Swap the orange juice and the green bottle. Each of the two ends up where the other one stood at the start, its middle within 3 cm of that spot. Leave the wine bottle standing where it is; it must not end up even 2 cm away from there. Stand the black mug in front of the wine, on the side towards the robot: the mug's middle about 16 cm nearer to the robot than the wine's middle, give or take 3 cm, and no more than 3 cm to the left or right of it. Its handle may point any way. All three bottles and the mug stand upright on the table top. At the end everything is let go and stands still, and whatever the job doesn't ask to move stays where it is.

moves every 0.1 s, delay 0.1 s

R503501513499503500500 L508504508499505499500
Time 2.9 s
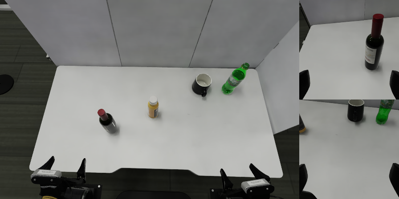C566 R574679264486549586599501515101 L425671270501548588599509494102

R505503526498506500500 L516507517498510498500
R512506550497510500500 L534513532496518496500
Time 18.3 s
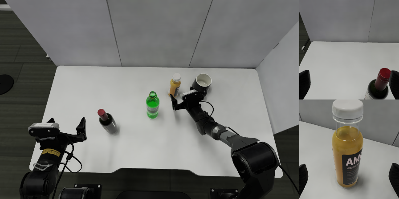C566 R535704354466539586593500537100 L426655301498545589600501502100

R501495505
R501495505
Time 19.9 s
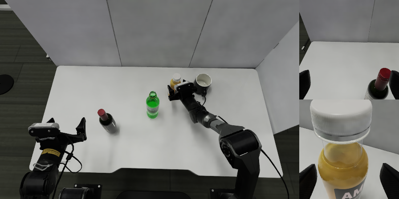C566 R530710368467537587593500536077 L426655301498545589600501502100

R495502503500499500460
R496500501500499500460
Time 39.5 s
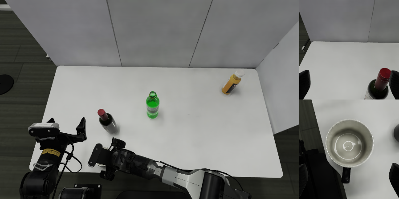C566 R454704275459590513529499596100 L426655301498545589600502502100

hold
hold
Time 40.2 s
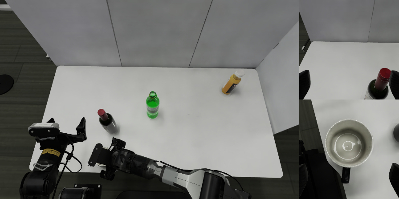C566 R454704276459590513529499596100 L426655301498545589600502502100

done
